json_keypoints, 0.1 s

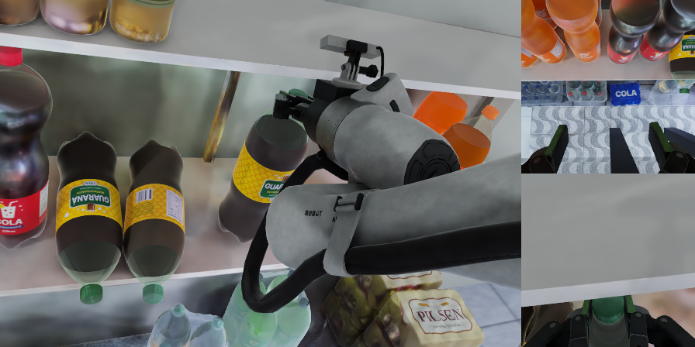R 548 -178 337, 91 -8 -41, -8 -100 2, 32. L 345 409 400, 46 0 -89, 2 -100 1, 85. Camera 3 204 718, 63 -44 -64, -31 -90 31
{"right": {"points": [439.1, -167.7, 385.7, 550.5, -152.0, 336.5, 546.2, -203.4, 337.3]}, "left": {"points": [289.2, 409.5, 506.1, 345.6, 356.4, 400.5, 343.8, 461.4, 399.0]}}

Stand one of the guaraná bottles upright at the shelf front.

{"right": {"points": [440.0, -164.7, 391.1, 550.8, -163.0, 344.0, 549.3, -183.0, 344.1]}}
